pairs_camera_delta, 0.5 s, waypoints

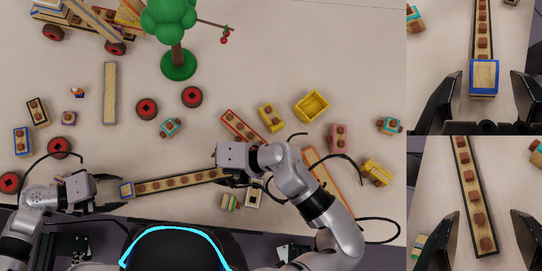R 27 70 864, -72 19 67, 0 -96 28, 48. L -178 118 861, 87 -4 50, 20 94 -28, 48. Camera 917, 0 -27 -96

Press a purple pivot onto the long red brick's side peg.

R: position x=+53 y=-21 z=-2 rotation rx=-0.3 ry=+3.6 rz=+19.5 grip=+1 | L: position x=-31 y=-27 z=-47 rotation rx=-2.1 ry=-5.2 rz=-13.4 grip=+2
